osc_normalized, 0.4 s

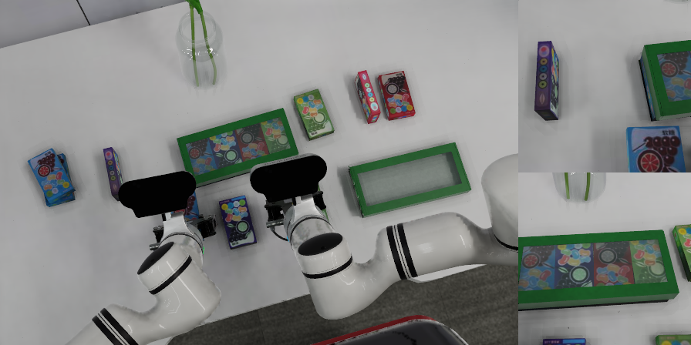R 346 -55 72, 46 -4 -89, -3 -100 4, 39. L 348 116 69, 38 -3 -93, -6 -100 1, 45. Camera 130 57 1077, 26 -7 -96, -27 -96 0

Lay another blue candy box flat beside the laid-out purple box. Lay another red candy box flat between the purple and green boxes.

[-0.049, 0.078, -0.067, 0.043, 0.005, 0.002, -0.26, -0.050, -0.066, -0.068, 0.002, 0.002, 0.022, -0.27]
